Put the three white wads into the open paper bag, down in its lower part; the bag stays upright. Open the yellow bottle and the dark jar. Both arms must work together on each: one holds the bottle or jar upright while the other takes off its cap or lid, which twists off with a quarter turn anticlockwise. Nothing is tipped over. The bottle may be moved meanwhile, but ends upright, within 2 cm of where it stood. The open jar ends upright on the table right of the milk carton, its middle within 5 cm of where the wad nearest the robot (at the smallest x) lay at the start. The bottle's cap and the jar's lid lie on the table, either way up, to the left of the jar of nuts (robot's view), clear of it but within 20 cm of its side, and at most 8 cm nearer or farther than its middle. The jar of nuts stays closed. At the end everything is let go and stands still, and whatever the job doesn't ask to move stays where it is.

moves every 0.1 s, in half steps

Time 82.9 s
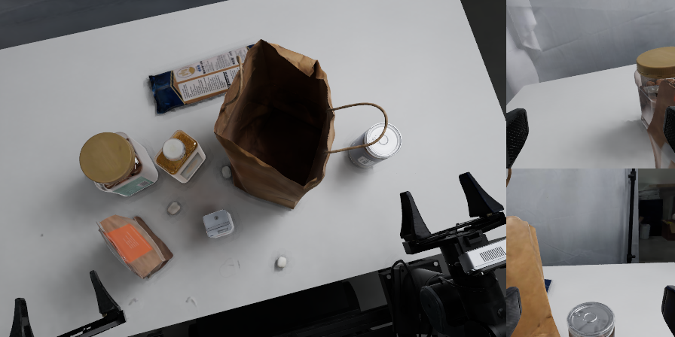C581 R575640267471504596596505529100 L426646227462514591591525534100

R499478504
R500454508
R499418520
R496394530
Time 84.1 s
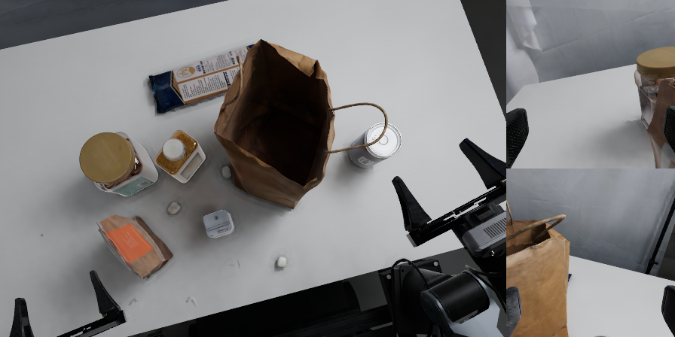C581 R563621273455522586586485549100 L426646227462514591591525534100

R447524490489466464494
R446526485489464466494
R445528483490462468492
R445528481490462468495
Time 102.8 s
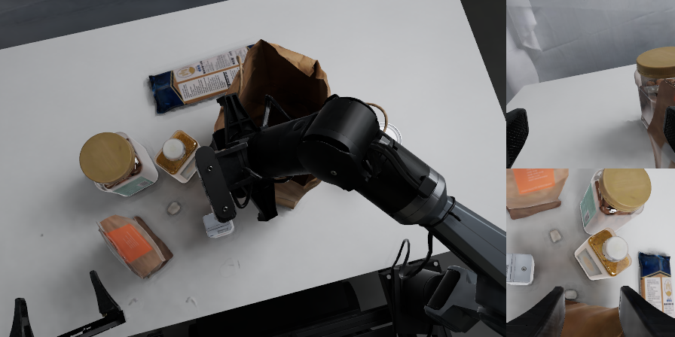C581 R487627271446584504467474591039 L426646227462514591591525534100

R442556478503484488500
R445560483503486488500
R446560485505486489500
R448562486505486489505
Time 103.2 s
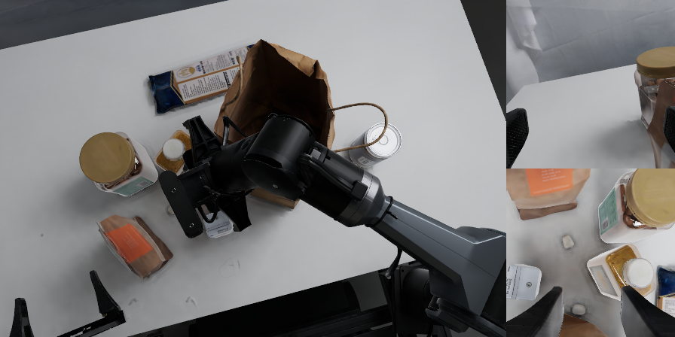C581 R479638267453588499457478588041 L426646227462514591591525534100

R448562486505488489505
R450564486505488489505
R452564485505490489500
R456566486505492491500
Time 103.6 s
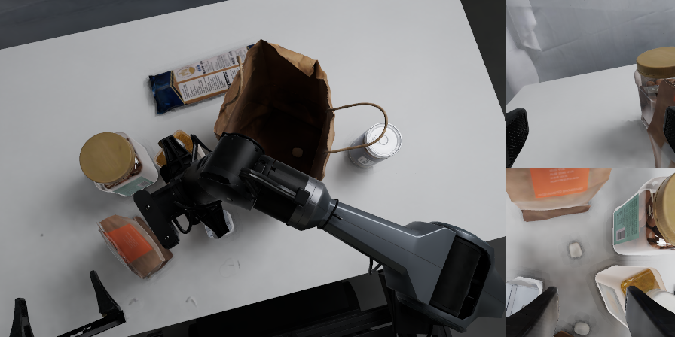C581 R472647263458591497450480584047 L426646227462514591591525534100

R456568486503494490500
R458570486505494491500
R457570490504496493500
R461572491506496493500
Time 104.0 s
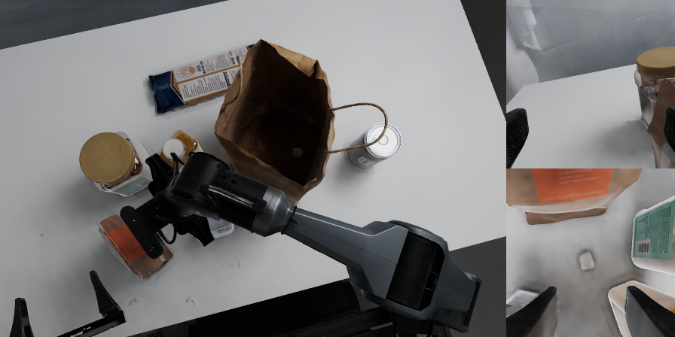C581 R465661259466594494445485582047 L426646227462514591591525534100

R462572496507496496500
R465574501507498496500
R470570504507498496500
R477546508506500500500
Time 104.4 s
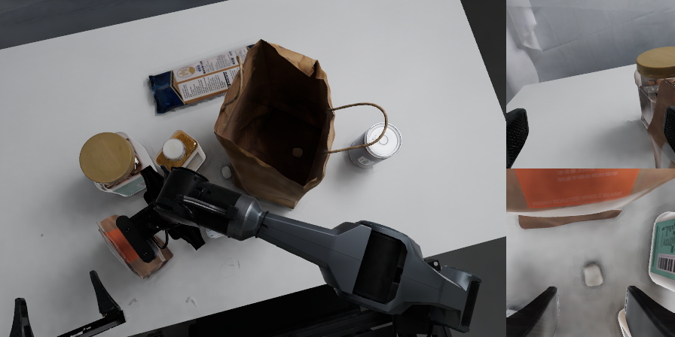C581 R461674257472596495442488581047 L426646227462514591591525534100

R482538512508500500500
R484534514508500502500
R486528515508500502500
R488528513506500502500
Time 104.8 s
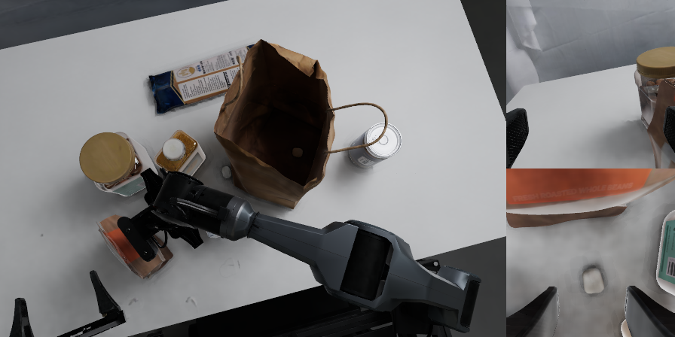C581 R460679257473596496442487581047 L426646227462514591591525534100

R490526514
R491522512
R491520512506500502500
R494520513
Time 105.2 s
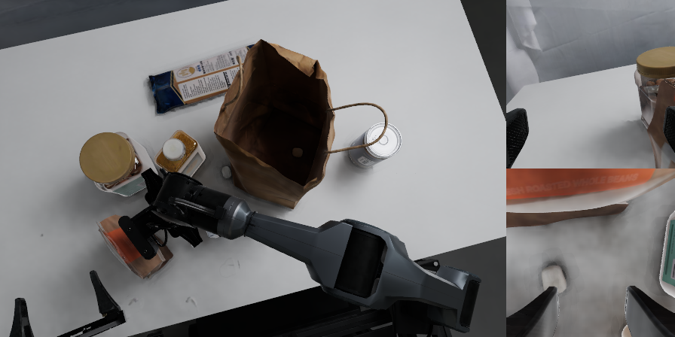C581 R460682258473596497442487581047 L426646227462514591591525534100

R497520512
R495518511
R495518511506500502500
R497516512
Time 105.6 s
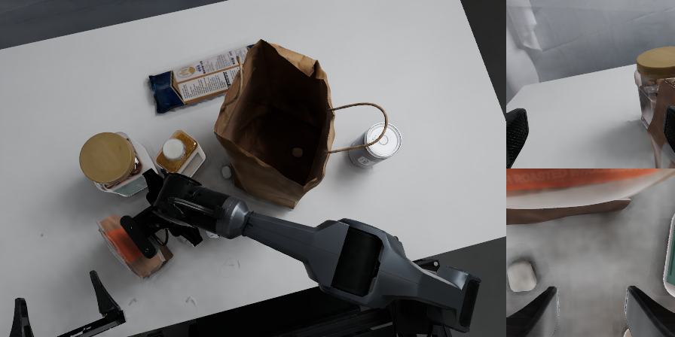C581 R460685258474597497442487581047 L426646227462514591591525534100

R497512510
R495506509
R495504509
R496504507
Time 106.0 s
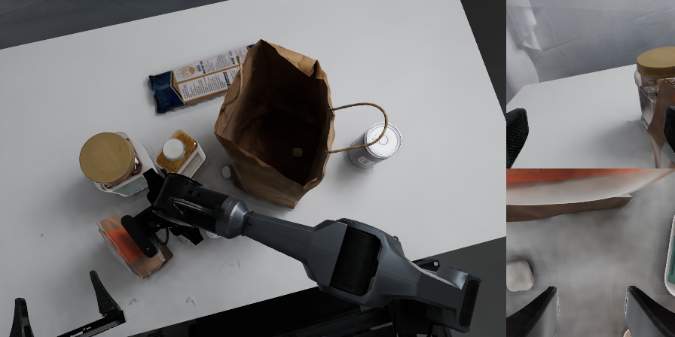C581 R460686258475597498442487580047 L426646227462514591591525534100

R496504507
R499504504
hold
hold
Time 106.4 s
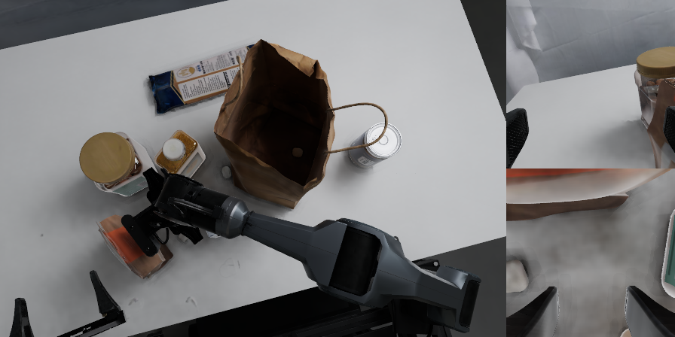C581 R460687259474597499442485580047 L426646227462514591591525534100

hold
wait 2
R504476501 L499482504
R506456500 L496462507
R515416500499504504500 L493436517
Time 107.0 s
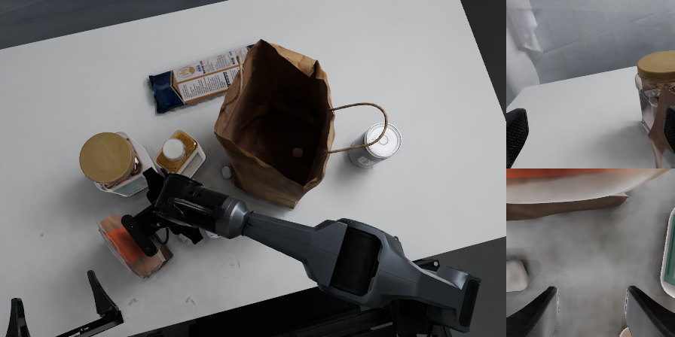C581 R460685259474597499442485580047 L426643228462514591591525534100

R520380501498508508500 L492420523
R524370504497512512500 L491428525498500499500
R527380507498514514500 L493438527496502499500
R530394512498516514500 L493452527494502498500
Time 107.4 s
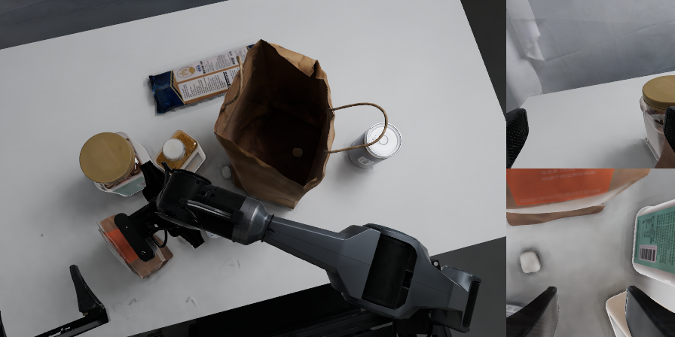C581 R462666259468595501447481583047 L424631231462514591591525534100

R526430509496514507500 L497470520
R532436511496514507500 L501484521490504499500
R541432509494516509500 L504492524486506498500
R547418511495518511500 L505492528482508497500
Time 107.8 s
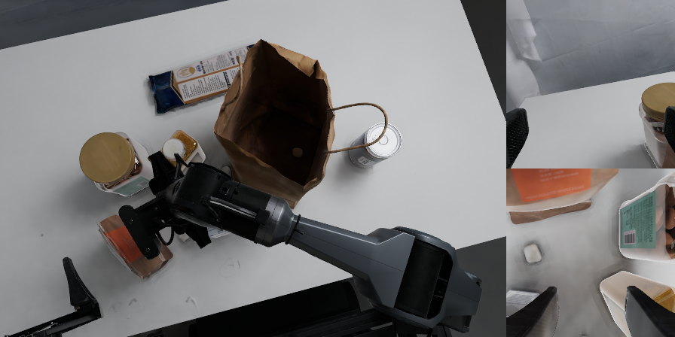C581 R467656261464593503454479586047 L424627235464518591592525531100

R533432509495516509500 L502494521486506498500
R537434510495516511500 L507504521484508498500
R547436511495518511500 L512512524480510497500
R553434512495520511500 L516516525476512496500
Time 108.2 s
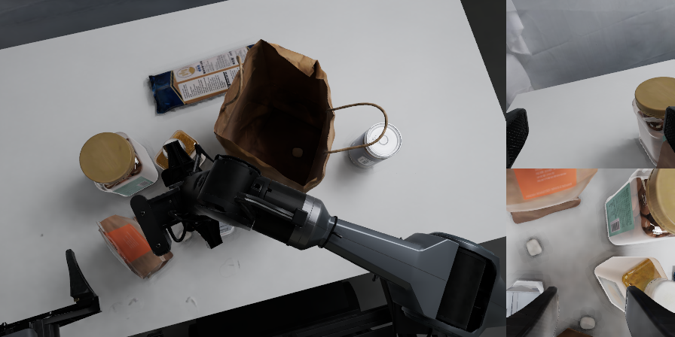C581 R473646263459591506463478590047 L425627238468527591593527525100

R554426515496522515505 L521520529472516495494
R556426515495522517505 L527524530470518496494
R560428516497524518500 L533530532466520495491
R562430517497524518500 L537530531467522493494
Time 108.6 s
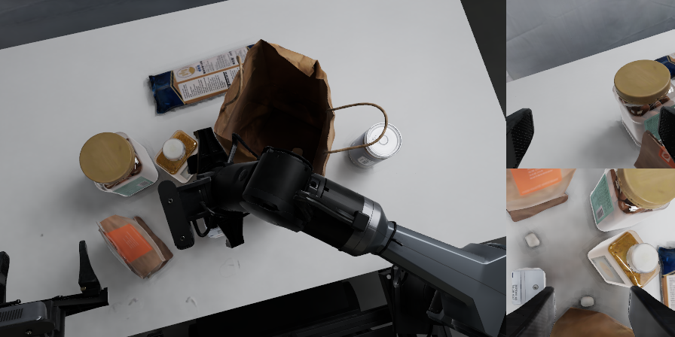C581 R482636265454588510475476594051 L429631243477542588595528512091

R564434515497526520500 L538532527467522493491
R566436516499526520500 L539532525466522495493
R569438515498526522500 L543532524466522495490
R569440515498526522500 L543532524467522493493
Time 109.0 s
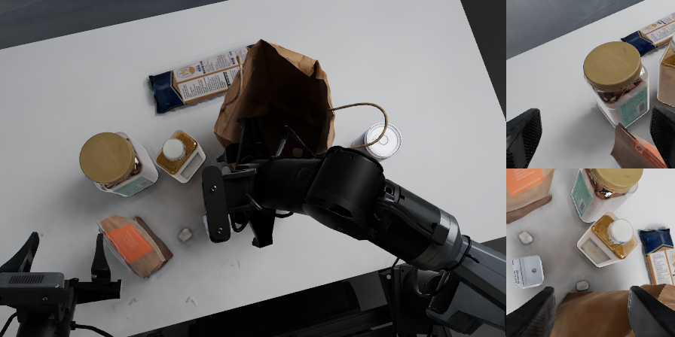C581 R493627267448584517490475596051 L435635247489557581596526495079

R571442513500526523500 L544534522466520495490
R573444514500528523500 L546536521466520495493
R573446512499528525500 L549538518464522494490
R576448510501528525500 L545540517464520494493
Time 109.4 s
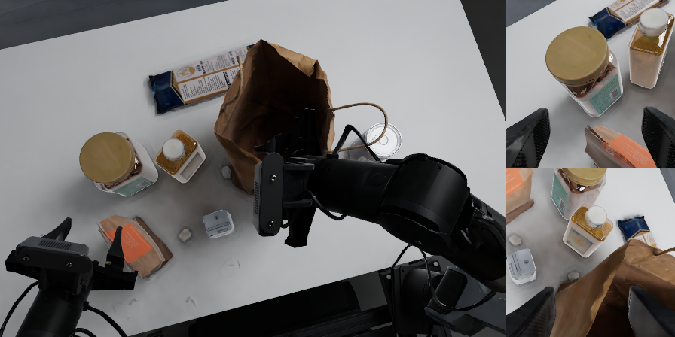C581 R504620269443579524505474596051 L441640250498569572596522481068

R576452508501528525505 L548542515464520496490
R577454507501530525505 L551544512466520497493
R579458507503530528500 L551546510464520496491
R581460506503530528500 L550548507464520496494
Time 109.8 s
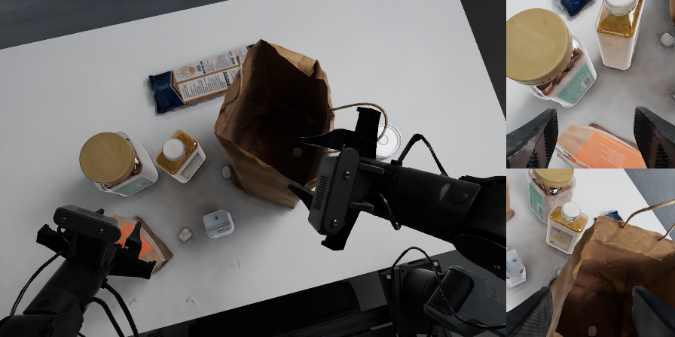C581 R517614270439571535523474594056 L448647253506582556593516467056

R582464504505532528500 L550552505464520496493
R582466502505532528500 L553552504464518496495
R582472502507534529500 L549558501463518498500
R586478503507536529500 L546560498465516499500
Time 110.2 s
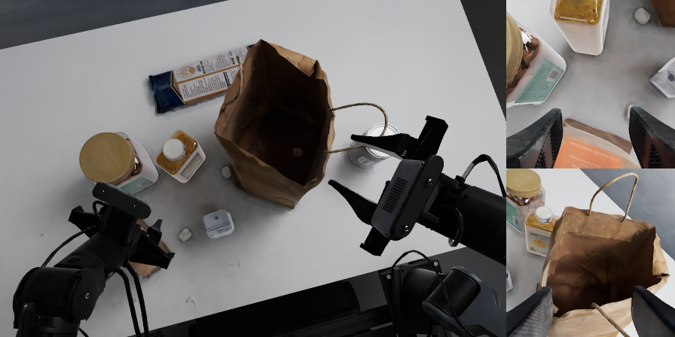C581 R532609271437560549545477586056 L456657254512592536589506455049

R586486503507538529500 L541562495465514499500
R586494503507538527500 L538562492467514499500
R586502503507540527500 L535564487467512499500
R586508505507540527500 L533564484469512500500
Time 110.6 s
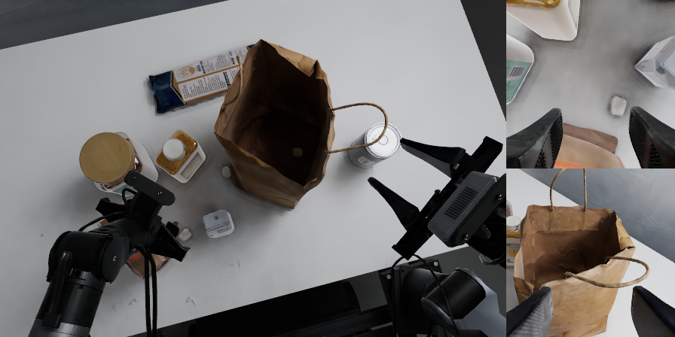C581 R544610270440551562563482576056 L461666254513597521586499450049

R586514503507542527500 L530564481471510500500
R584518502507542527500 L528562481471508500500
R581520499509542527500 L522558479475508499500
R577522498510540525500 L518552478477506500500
